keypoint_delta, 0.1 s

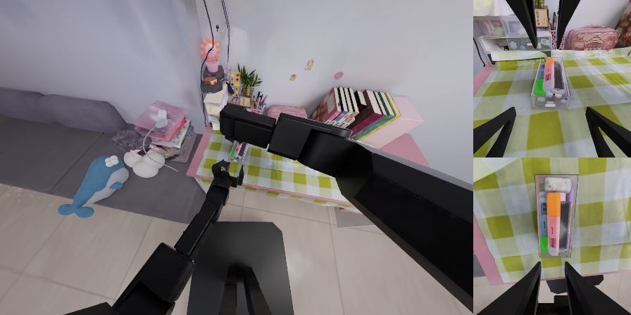R 1 470 358, 3 100 9, 95 0 -32, 30. L -19 534 276, 30 24 92, 95 -1 -31, 89. Base. Camera 598, 0 86 51, 100 0 0

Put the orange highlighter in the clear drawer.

R499501499505499498496499501 L499496498505500499496501501 B500500500
